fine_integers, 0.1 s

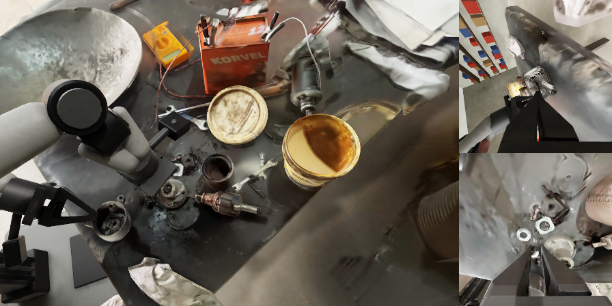R 535 -65 22, 0 10 -100, 60 -80 -8, 17. L 410 -104 42, 75 -41 -52, -31 47 -83, 0. Camera 649 -314 558, 6 43 -90, 95 -30 -8
53514,-6484,2192,-28948,-9557,-433,1705,40960,-10380,4195,-8956,21273,-10230,0

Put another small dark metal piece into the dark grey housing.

53317,-6470,1599,-28813,-9487,-270,1764,40866,-10373,3999,-8955,21511,-10024,0
